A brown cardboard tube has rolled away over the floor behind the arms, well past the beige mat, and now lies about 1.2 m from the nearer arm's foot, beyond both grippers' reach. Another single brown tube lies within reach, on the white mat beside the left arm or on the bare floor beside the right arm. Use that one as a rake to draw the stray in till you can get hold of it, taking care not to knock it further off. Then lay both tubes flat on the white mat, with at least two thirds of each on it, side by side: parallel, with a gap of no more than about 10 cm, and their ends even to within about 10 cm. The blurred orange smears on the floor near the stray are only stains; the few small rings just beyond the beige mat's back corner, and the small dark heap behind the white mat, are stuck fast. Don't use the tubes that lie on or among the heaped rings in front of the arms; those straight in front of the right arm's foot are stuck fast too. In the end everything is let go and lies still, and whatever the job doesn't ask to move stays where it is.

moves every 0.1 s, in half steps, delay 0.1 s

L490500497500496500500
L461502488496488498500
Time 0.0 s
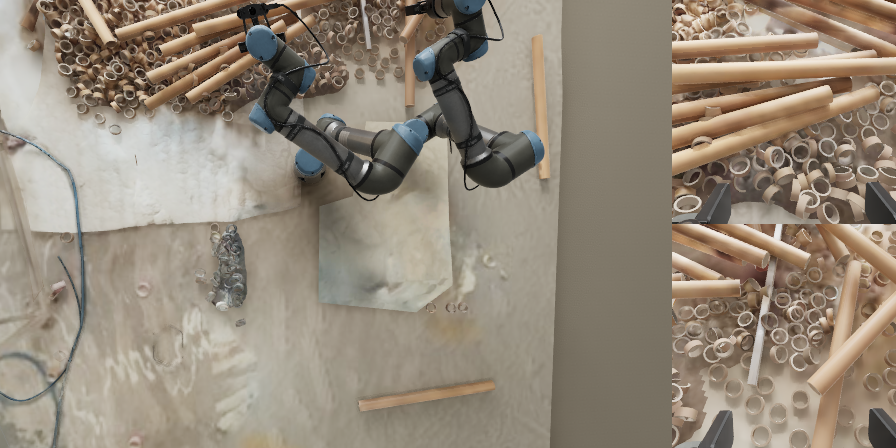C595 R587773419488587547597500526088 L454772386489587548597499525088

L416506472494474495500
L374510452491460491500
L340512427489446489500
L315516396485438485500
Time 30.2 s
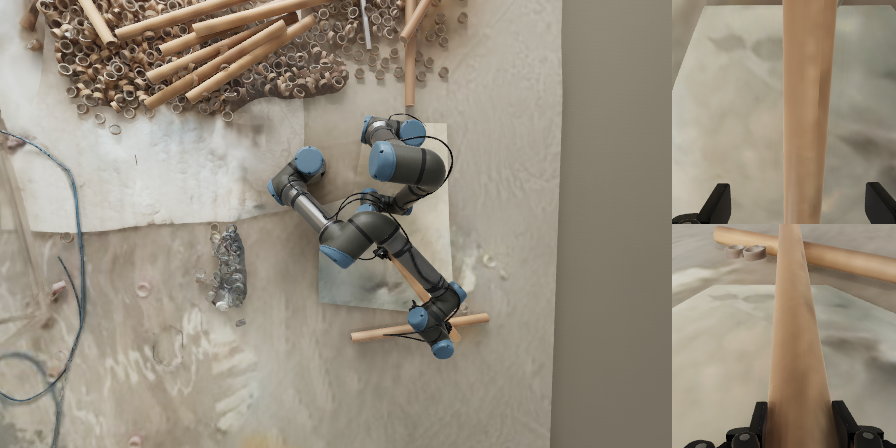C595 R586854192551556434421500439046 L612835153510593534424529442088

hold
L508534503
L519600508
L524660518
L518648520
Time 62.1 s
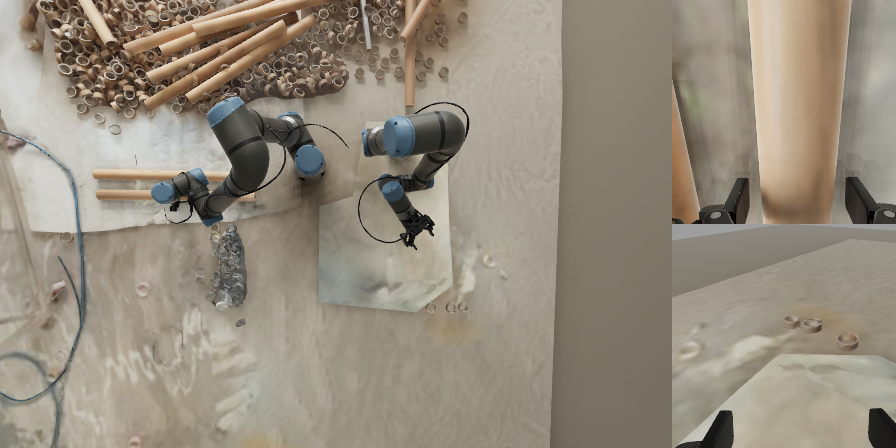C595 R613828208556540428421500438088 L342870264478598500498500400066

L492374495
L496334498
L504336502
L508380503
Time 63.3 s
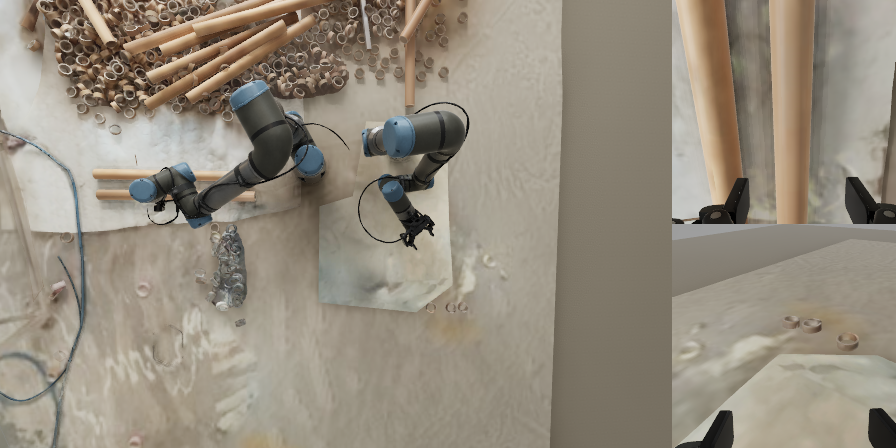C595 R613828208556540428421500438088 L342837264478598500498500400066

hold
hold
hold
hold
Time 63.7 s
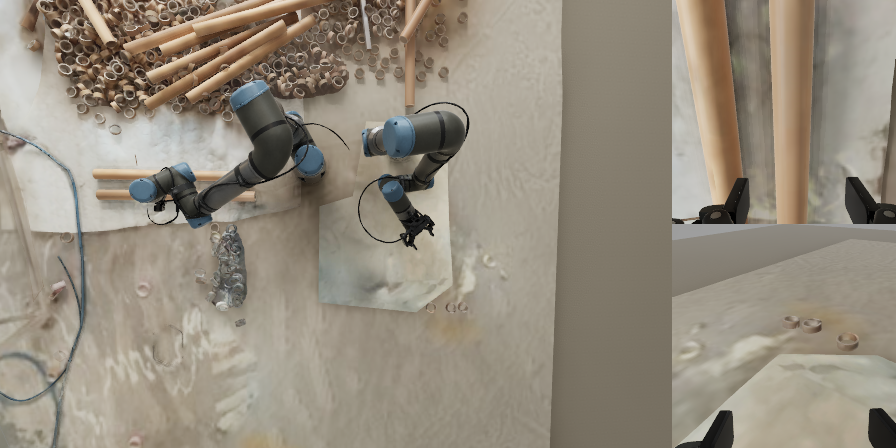C595 R613828208556540428421500438088 L342837264478598500498500400066

hold
hold
hold
hold
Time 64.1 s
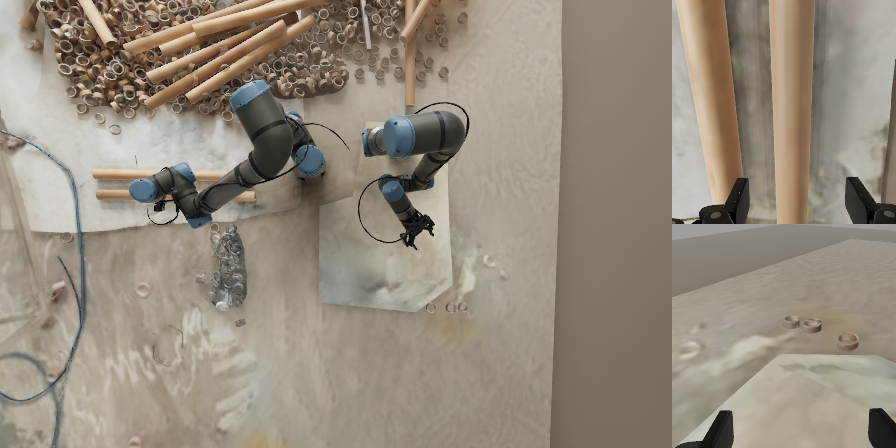C595 R613828208556540428421500438088 L342837264478598500498500400066

done
